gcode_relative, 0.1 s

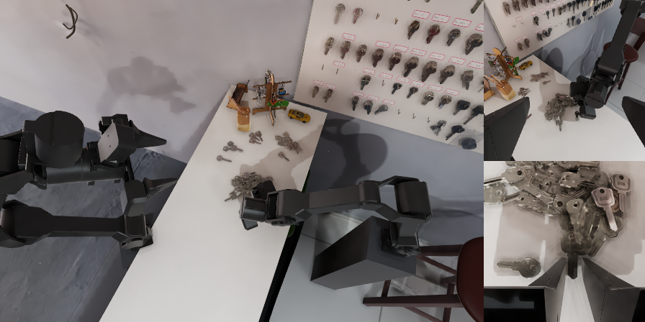R 103 -3 18, 41 15 -90, 38 -92 2, 15. L 66 213 403, 33 -80 -51, -92 -38 1, 86. Camera -178 49 883, 46 3 -89, 3 -100 -2

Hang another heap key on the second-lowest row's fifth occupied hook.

T1 G91 G1 X0.0 Y0.1 Z-0.8 A0.0 B0.0 C0.0 S16.9
